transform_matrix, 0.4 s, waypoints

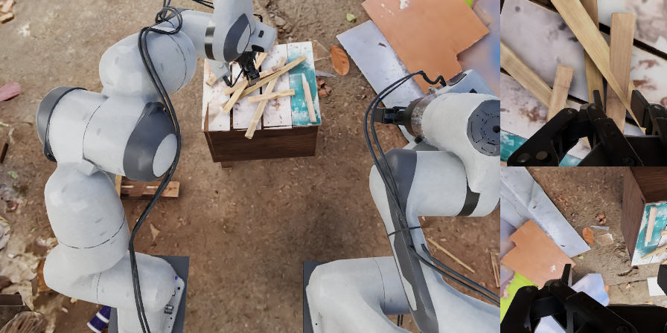R 345 -320 639, 48 -1 -88, 1 100 0, 88. L 578 10 376, -7 -12 -99, 89 44 -12, 36. Camera -37 -22 1402, 32 2 -95, 4 -100 -1
right matrix: -0.877 0.012 0.481 0.345 0.010 1.000 -0.007 -0.320 -0.481 -0.002 -0.877 0.639; gripper: 0.088
left matrix: -0.453 0.889 -0.072 0.578 0.888 0.442 -0.124 0.010 -0.079 -0.120 -0.990 0.376; gripper: 0.036

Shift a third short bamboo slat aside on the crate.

right matrix: -0.876 0.012 0.482 0.345 0.010 1.000 -0.007 -0.320 -0.482 -0.002 -0.876 0.639; gripper: 0.087
left matrix: -0.451 0.891 -0.049 0.581 0.889 0.444 -0.111 0.009 -0.078 -0.093 -0.993 0.365
